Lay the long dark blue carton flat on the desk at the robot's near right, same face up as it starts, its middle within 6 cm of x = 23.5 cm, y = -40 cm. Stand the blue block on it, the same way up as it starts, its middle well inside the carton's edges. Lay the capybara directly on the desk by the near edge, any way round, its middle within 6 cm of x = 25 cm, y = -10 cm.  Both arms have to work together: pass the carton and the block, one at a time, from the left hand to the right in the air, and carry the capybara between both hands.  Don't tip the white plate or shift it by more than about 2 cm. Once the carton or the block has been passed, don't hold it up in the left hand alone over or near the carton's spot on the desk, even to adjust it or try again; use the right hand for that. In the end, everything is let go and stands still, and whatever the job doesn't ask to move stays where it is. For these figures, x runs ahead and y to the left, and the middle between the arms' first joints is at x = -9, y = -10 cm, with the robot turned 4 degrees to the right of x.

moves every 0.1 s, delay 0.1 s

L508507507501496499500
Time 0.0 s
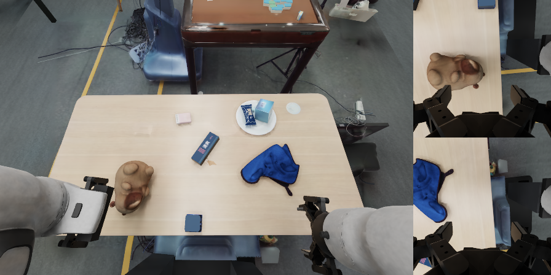C567 R558623238502600498490498401085e546537122 L430623250497600497491497401085e423536134

L516514515501491498500
L523521521501489497500
L523522523501489497500
L521518521502489497500
L521518520502489497500
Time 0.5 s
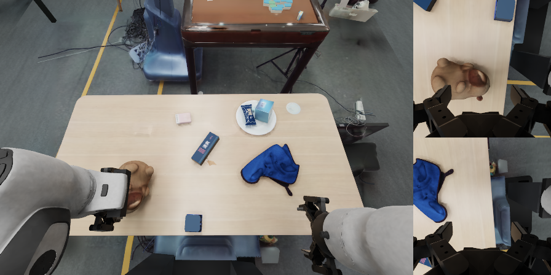C567 R558623238502600498490498401085e546537122 L439630258502600499507499400085e424532143

L523519521502488497500
L522519521502489497500
L522519521502489497500
L522519522502488497500
L522519521501489498500
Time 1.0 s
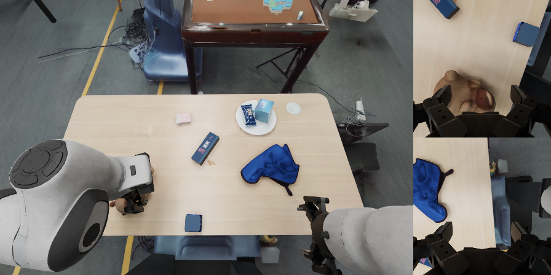C567 R558623238502600498490498401085e546537122 L449640268507600503528502404085e427529157

L522520521501489497500
L522519522502489497500
L521518521502489497500
L522519521502489497500
L522519522502488497500
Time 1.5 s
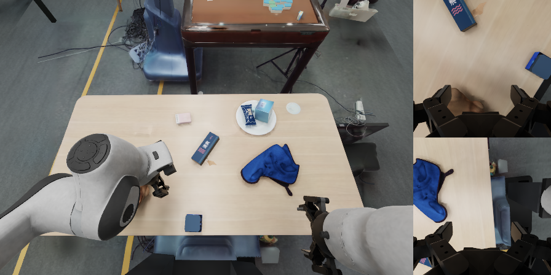C567 R558623238502600498490498401085e546537122 L460649278510599508547502412085e430529173

L521520521502489497500
L522520521502489497500
L521519522502489497500
L520519520501489498500
L521520521501489498500
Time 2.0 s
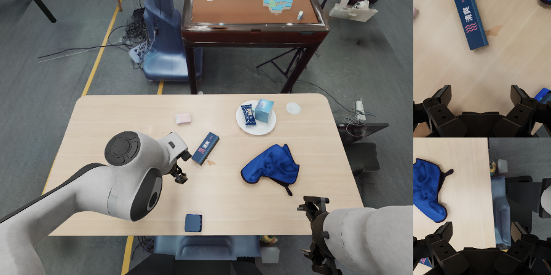C567 R558623238502600498490498401085e546537122 L470659288514598513564502423085e432532189

L522519522502489498500
L520518520502490498500
L511512512501494499500
L508508510501495499500
L508507510501494499500
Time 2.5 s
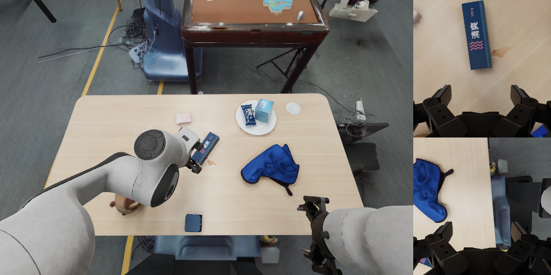C567 R558623238502600498490498401085e546537122 L479667297514597518576501434085e435537202

L511510511501495499500
L509510509501496499500
L505506508501496499500
L504504505501497500500
L505505505500498500500
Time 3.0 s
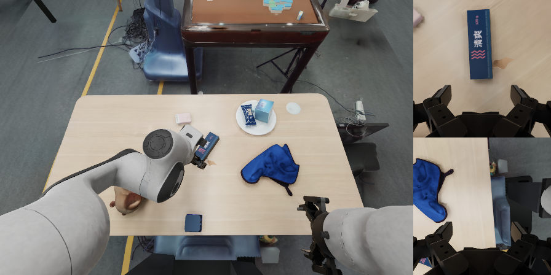C567 R558623238502600498490498401085e546537122 L483670300515597520581500441085e437540207

L504505505500497499500
L503505506501497499500
L503505505
L503503502
L501501502
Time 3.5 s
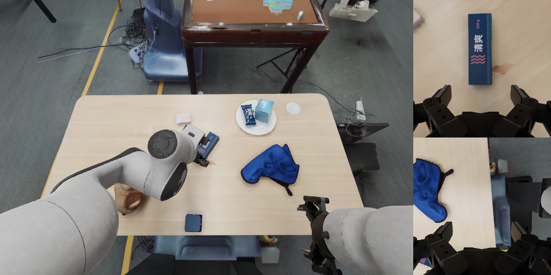C567 R558623238502600498490498401085e546537122 L485672302515596522583500443085e438541209

hold
hold
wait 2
L503514506
L507528512
L507527513
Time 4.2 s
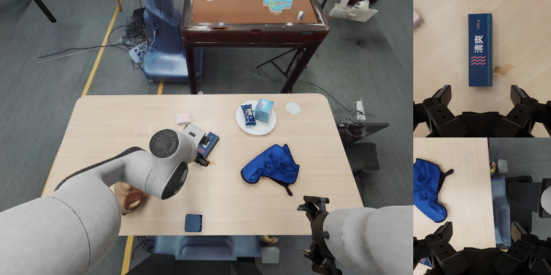C567 R558623238502600498490498401085e546537122 L485675304515597521583500444085e439543211

L506524511
L503518507
L504522507
L504522506
L503513506
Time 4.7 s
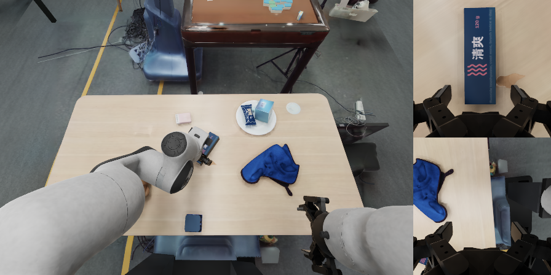C567 R558623238502600498490498401085e546537122 L488688308515597521583500444085e443551221

L502509505
L502509503
L501509503
L501507503
L502506503
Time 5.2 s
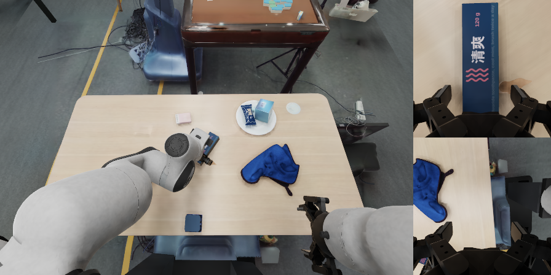C567 R558623238502600498490498401085e546537122 L489693309515597521583500444085e444555224

L502508502
L501507502
L500503502
hold
hold
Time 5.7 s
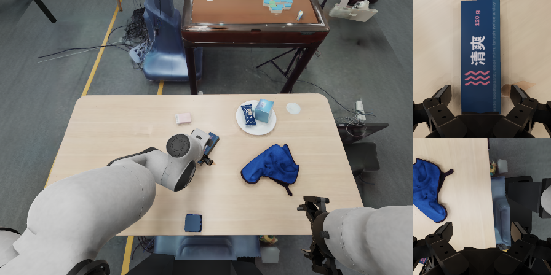C567 R558623238502600498490498401085e546537122 L489696310515596522583500444085e445557226

hold
hold
R496503503500499502500 L501500500500499500460
R493505506500498504500 L501501500500499500460
R487510512500496507500 L500501500500500500460
R484512515500496509500 L500502501500500500460
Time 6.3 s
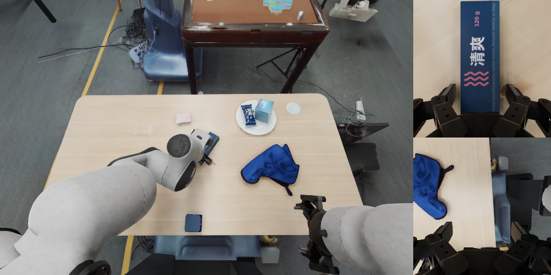C567 R556624239499600498492498400085e546536124 L490696310515596522583500444067e445557226

R482512517500496509500 L499502501500500500460
R483512516500495509500 L500503501500500500460
R483512516500495509500 L499495501500500500460
R483512516500495510500 L499487501500500500460
R484511516500496509500 L500474496500502500460
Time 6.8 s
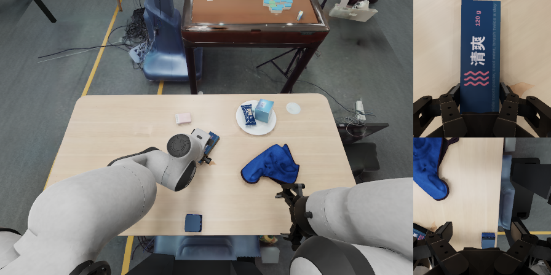C567 R547631247483599497500497400085e551532134 L490695310515596522583500444051e445556225

R485510515500496508500 L500465490499504500490
R489508511500497506500 L501472488499503500490
R489507510500497506500 L501481481499507500490
R489508510500497506500 L503487472500512499490
R488508511500497506500 L503487469499512499490
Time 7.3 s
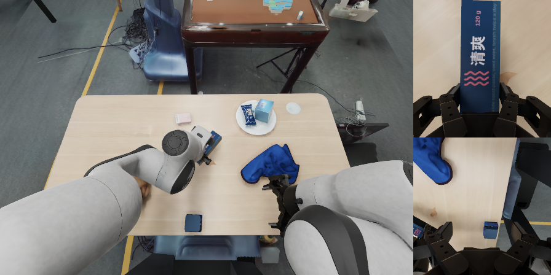C567 R541635253471596496506498400085e553530144 L490682304516597520577501436051e441547217

R487511512500496506500 L500486470500512499490
R485511513500496507500 L502492468500514500490
R488511511500497506500 L503496470500512499490
R488513510500497506500 L502494471500512499490
R486513509500497506500 L503492470500514499490
